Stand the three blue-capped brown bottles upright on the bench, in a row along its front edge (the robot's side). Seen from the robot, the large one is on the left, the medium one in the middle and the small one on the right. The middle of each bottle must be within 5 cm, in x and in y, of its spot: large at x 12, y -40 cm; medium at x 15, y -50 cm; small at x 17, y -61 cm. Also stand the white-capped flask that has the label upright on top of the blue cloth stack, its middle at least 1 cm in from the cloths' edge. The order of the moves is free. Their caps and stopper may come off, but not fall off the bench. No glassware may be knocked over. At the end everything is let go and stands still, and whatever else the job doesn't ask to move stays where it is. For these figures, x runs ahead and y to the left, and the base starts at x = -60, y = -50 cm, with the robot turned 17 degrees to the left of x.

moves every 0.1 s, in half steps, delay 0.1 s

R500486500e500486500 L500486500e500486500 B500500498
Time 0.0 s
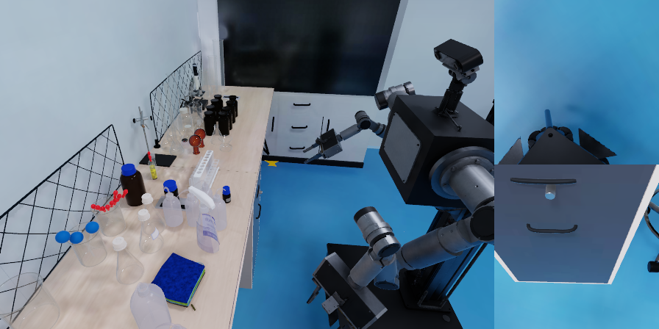C534 R568691548422562508511500599092e694670549 L547692349473596504445482582092e594675370 E500536

R498472504e500472502 L498468504e498470502
R498462504e500462502 L498460504e498462502
R500462504e500462500 L498462502e498462502
R500464504e502464500 L498462502e498462502
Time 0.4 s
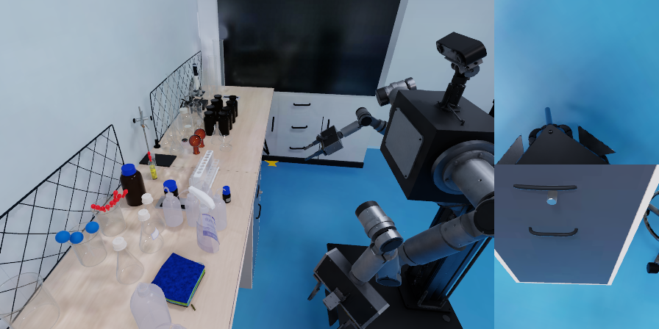C534 R568686548422562508511501599092e694665549 L547687350473596504445482582092e594670370 E500536

R500464504e500464500 L498462502e498462500
R500462502e500462502 L498460502e498462500
R500464502e500462502 L498460502e498462502
R498464504e500464500 L498462502e500462502
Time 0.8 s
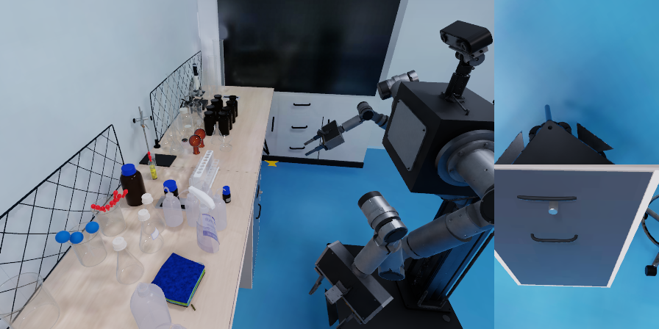C534 R568679548422562508511501599092e694658549 L547680350473596504445482582092e595663370 E500536

R498464504e500464500 L498462502e500462502
R500464502e500464500 L500462502e498462502
R500462502e500464502 L500462502e498464502
R500462502e500462502 L498462502e500462500
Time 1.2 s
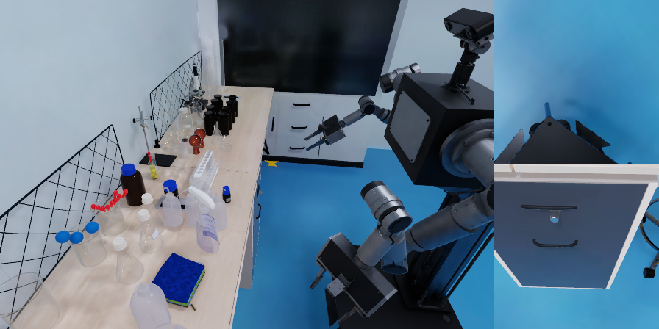C534 R568672548422562508511501599092e694651549 L547673350474596504445482582092e594656370 E500536

R500464504e500462500 L498462502e498462500
R500464504e500464500 L498462502e498462502
R498464502e500464500 L498462502e498462502
R498464502e500462500 L498460502e498462500
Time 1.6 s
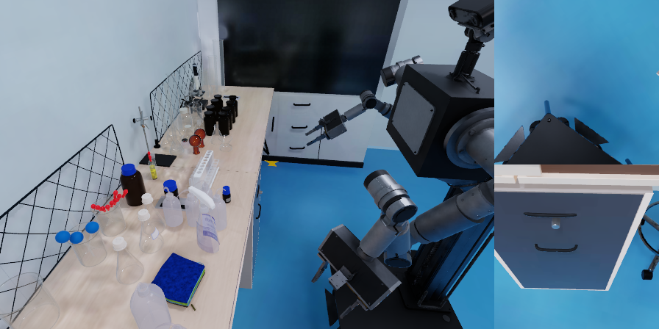C534 R568666548422562508511501599092e694645549 L547667350474596504445482582092e594650370 E500536

R500462502e500462502 L498460502e498462500
R500462504e500462502 L498462502e498462502
R500464504e500464500 L498462502e500462502
R500464504e500464500 L500462502e498462502
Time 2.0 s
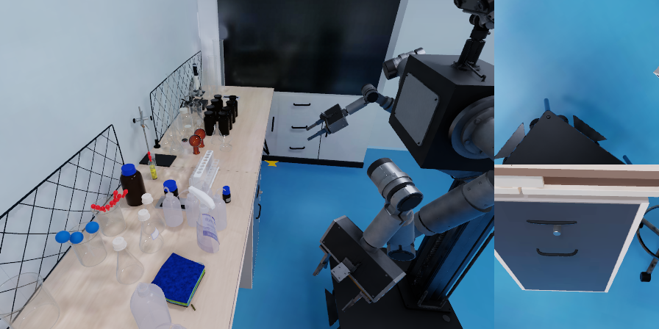C534 R568658548422562508511501599092e694637549 L547659349473596504445482582092e594642370 E500536

R500464502e500464500 L498462502e500462502
R498464502e500462500 L498460504e500462500
R498468504e500468502 L498466502e500468500
R500482504e500484502 L498482502e498482502
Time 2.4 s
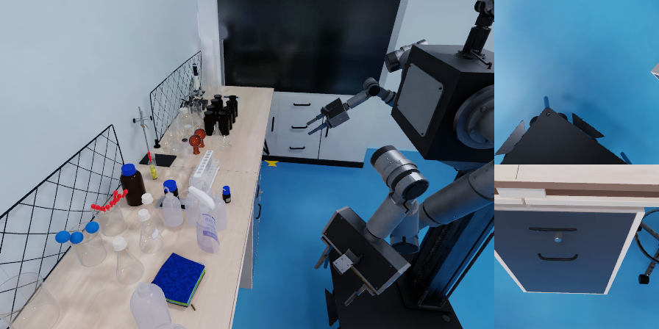C534 R568651548422562508511501599092e694631549 L547652349474596504445482582092e594636370 E500536

R500494502e500496500 L498492502e498494502
Re498500500 L500496502e498498502
Re500500502 Le498498502
R500498504e500500502 L498498502e498498502
L498498502
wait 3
B505501501
B510501503
B515502504
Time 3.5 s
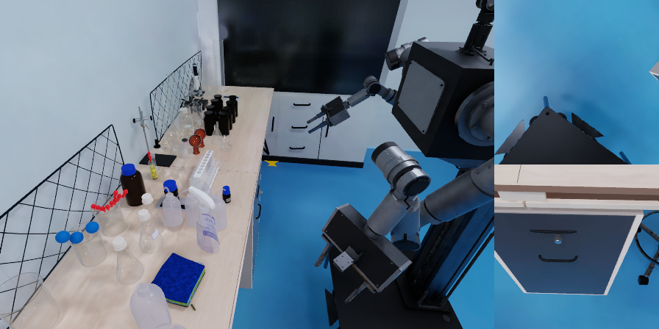C534 R568650548422562508511501599092e693629549 L547651350473596504445482582092e594634370 E500536

B517503505
B518503504
B518503505
B518503505
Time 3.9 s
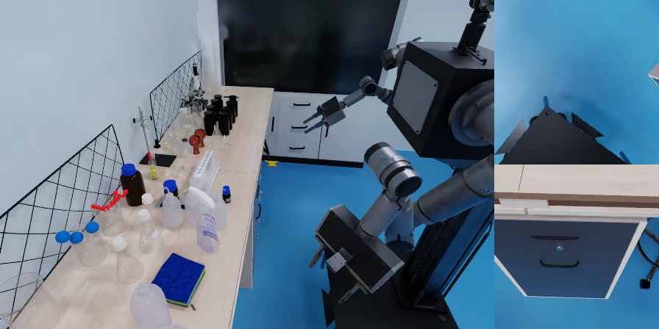C534 R563650548422562508510501599092e688629549 L543651349473596504445482581092e590634370 E500536

B518503505
B518503505
B518503505
B518503505
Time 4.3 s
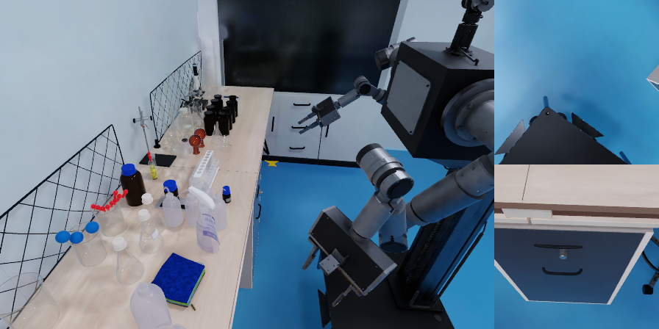C534 R557650546422562507509501600092e682629549 L539651347473596503444482581092e586634369 E500536

B518503505
B518503505
B518503505
B518503505
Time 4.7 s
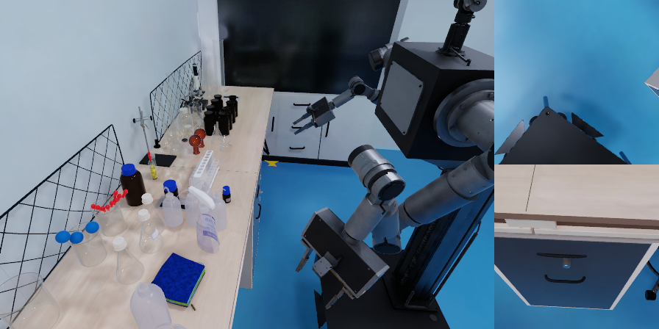C534 R551650545422562506508501600092e676629549 L535651346473596503443482580092e582634368 E500536

B518503506
B518503506
B518503505
B519503505
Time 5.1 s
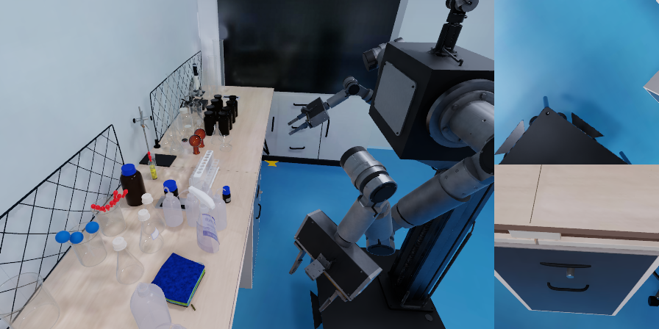C534 R544650544421562505507501600092e670629549 L531651344473596503442482580092e577634367 E500536

B519503505
B519503505
B518504505
B518504505
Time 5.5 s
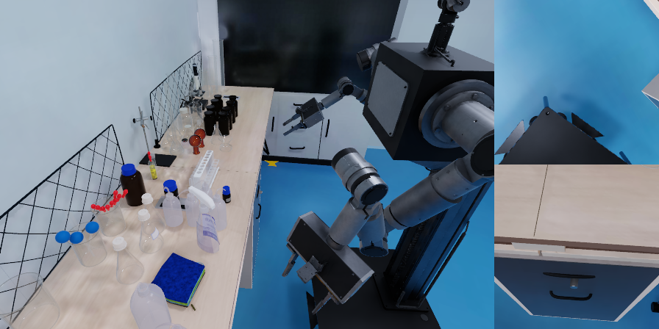C534 R538650542421562504506501600092e664629549 L526651343473596503442482579092e573634366 E500536

B518503505
B518503505
B518503505
B518503506
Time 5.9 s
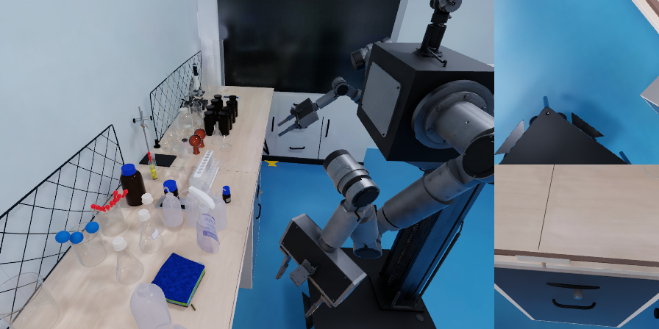C534 R532650541421562504505501600092e658629548 L522651341473596502441482578092e569634365 E500536

B518503506
B518503505
B518503505
B518503505
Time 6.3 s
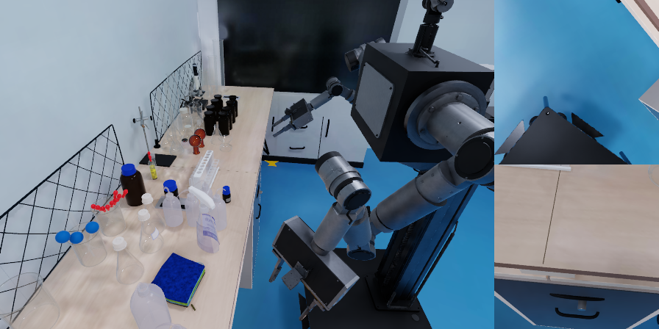C534 R526650539421562503504501600092e651629548 L519651339473596502440482578092e565634363 E500536

B518503505
B518503505
B518503505
B518503506
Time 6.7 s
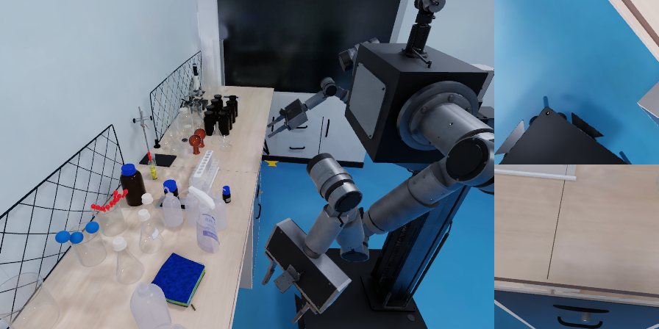C534 R520650537421562502503501600092e645629548 L515651338473596502439482577092e560634362 E500536

B519503505
B519503505
B519503505
B518503505
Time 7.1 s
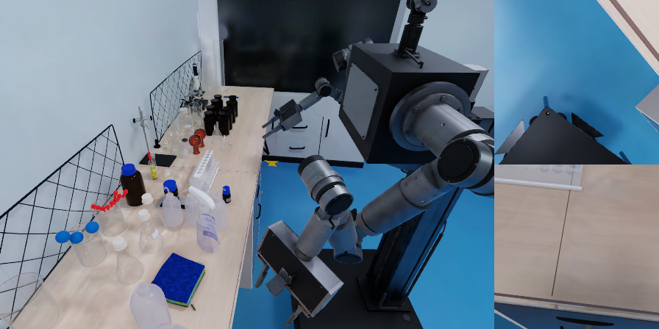C534 R514650536421562501502501600092e639629547 L511651336473596501438482576092e556634361 E500536

B518503506
B518503506
B518503505
B518503505
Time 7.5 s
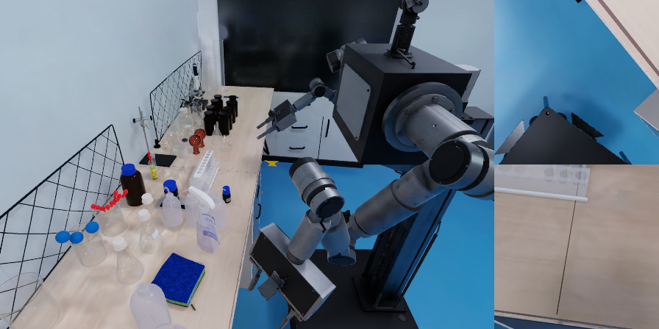C534 R508650534421562500501501600092e633629547 L507651334473596501437482576092e552634360 E500536

B518503505
B518503505
B518504506
B518504505
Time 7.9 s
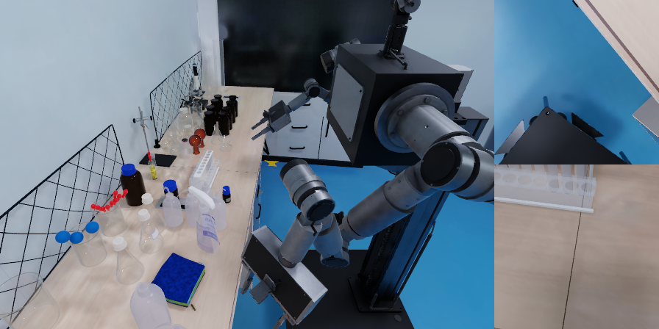C534 R502650532421562500500501600092e627629546 L503651332473596501437482575092e548634358 E500536

B518503505
B518503505
B518503505
B518503505
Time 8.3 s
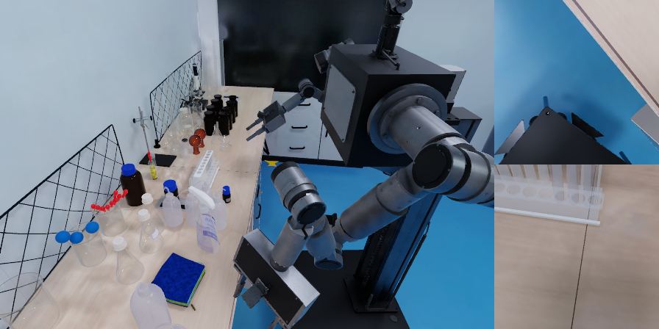C534 R497650530421562499499501600092e621629546 L499651331473596501436482575092e544634357 E500536

B518503506
B519503506
B519503505
B519503505
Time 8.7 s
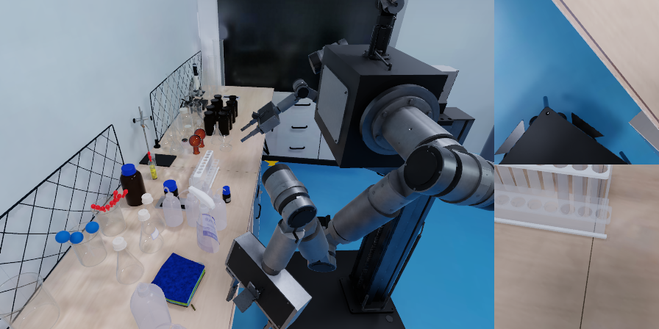C534 R490650528421562498498501600092e615629545 L495651328473596500435482574092e539634355 E500536

B518503505
B513502504
B508502502
hold
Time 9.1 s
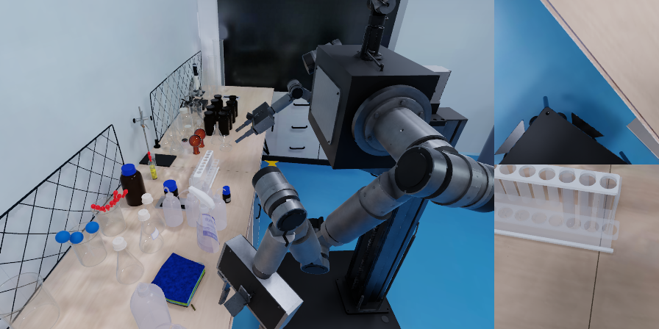C534 R484650526421562497497501600092e609629544 L491651327473596500434482573092e536634354 E500536

hold
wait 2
R493514474500500494500
R488526447501498486500
R483536415501496474491
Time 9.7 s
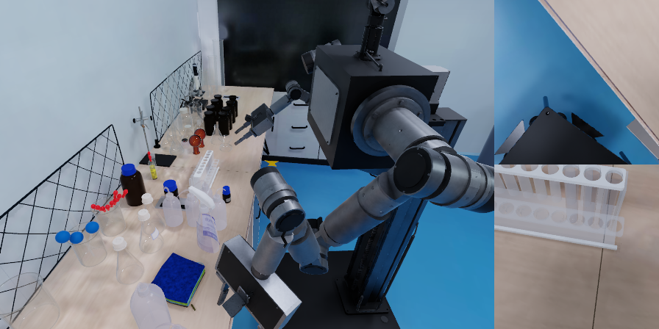C534 R484652523424565498497500600092e603633540 L491651326473596500434482573092e535634354 E500536

R478544399503496464491
R475538387502494458467
R475532383502494456470
R477522381502494458478
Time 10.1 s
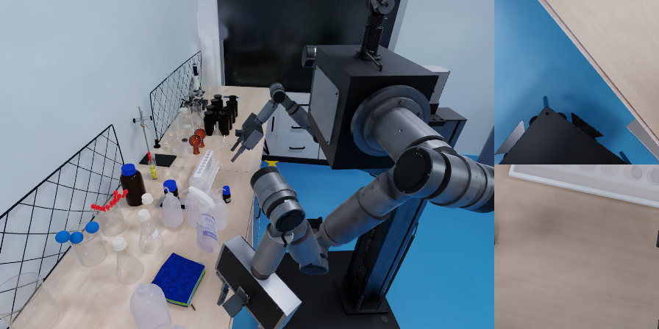C534 R480663502446584497493499600069e572644520 L491651326473596500434482573092e535634354 E500536

R483516387502494460491
R484506405501496472495
R487502427501498484500
R496502464500498492500
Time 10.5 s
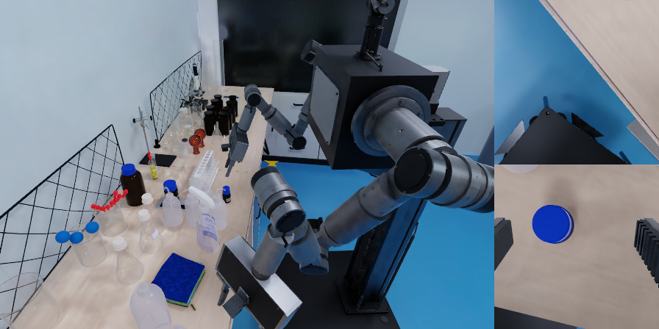C534 R476666482467594496489500599055e548641502 L491651326473596500434482573092e535634353 E500536

R500498492
R500498500
hold
hold
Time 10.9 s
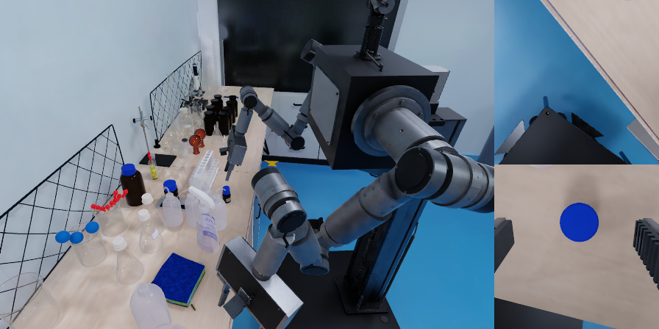C534 R476666476471596496488501599055e546640499 L492651326473596500434482573092e535634353 E500536

R492530502
R484562503
R494582504
R500588504
R504570502
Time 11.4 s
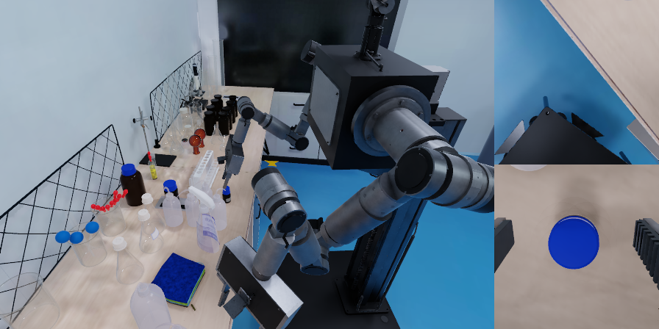C534 R473679477470595496488500599054e551642501 L492651326473596500434482573092e535634353 E500536

R504548500
R500522500500500500460
R502506500500500500460
R500500500500500500460
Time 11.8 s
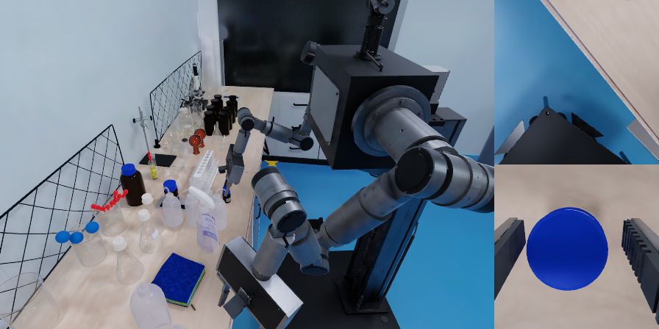C534 R474688477471596496488500599038e555643503 L492651326473596500434482573092e535634353 E500536

R500500500500500500469
R500500500500500500469
R500498500500500500469
R502478506
R503458512
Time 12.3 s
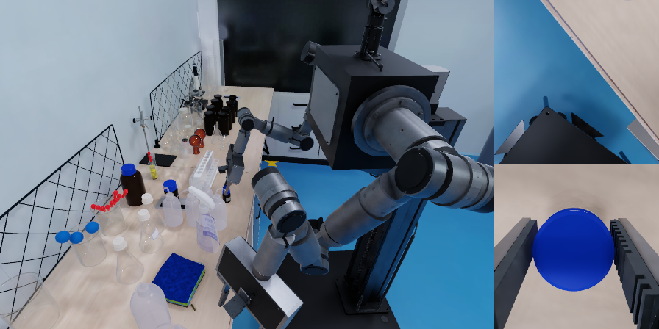C534 R474687477471596496488500599032e555643504 L492651326473596500434482573092e535634353 E500536

R507452526500504500490
R510454541500506500490
R507474526
R502494506
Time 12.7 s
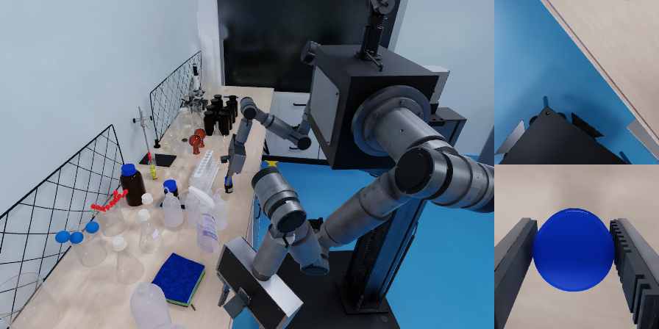C534 R476679483471596497491500600032e553643505 L492651326473596500434482573092e535634353 E500536

hold
hold
R507482524500506500490
R514466549500510500490
R522466577502514500490
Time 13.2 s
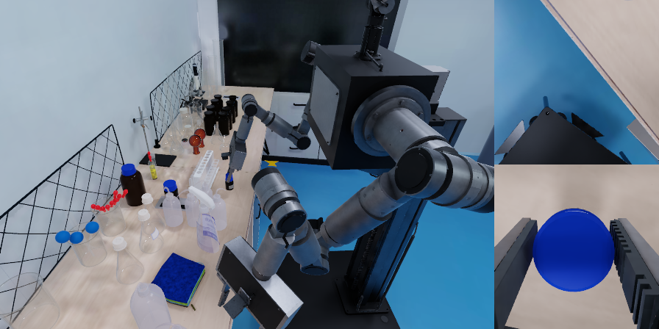C534 R477676487471596498494501600032e553643506 L492651326473596500434482573092e535634353 E500536

R530470595502518500490
R531482602500520500490
R533496608500520500490
R535512606500520500490
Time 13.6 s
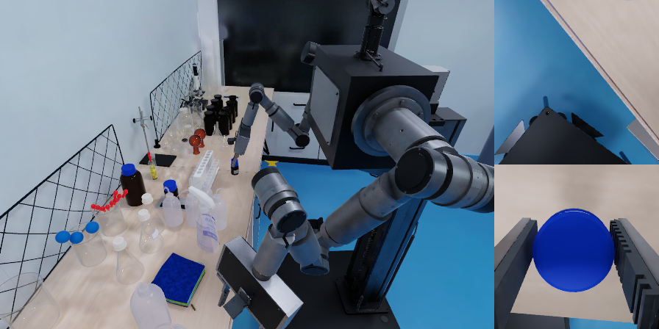C534 R483671507470595502507500600032e556644514 L492651326473596500434482573092e535634353 E500536

R535524604500520500490
R532540596500516500490
R530552587500514498490
R523552559500508498490
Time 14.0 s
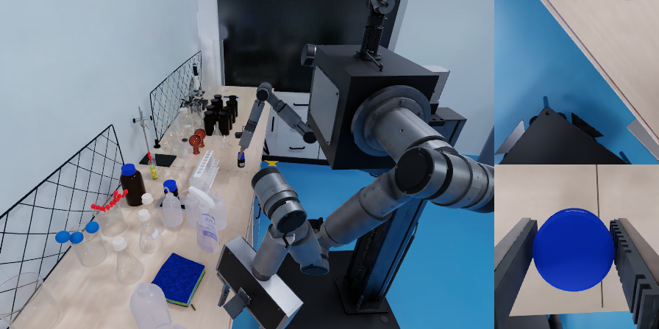C534 R489678527471595506520501598032e567645522 L492651326473596500434482573092e535634353 E500536

R514550539
R507538518
R504526508
R502512502
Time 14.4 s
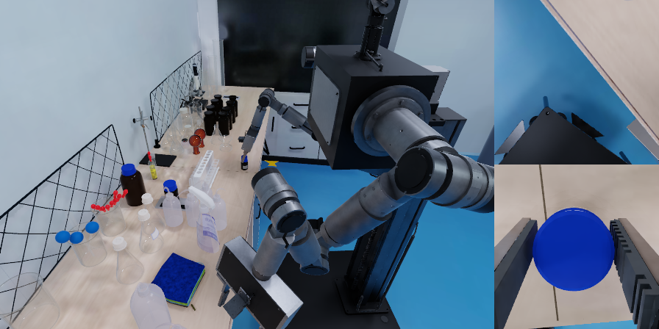C534 R492687535471596506523500597032e576644526 L491651326473596500434482573092e535634353 E500536

hold
hold
hold
R500498500502500500522
R500498500502500500522
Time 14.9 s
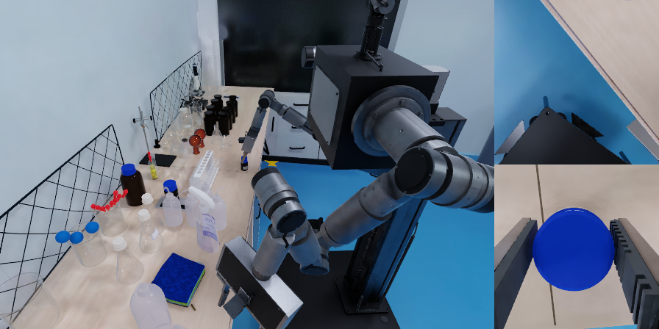C534 R492688535471596507523500597034e577644526 L491651326473596500434482573092e535634353 E500536

R500500500500502500517
hold
hold
hold
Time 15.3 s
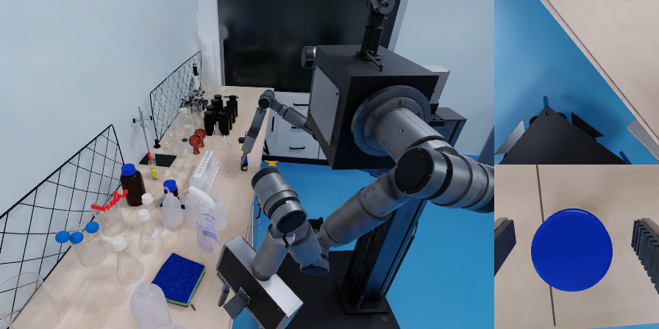C534 R492688535471596507523500597053e577644526 L491651326473596500434482573092e535634353 E500536

hold
R474484505500498504500 L479498521500506502500
R446468509500494506500 L460498542498514506500
R416442506500490510500 L439498567495524512500
R400424501499488514500 L424498585495532514500e514490549
R397420485499486518500 L422498588495538516500e512492539
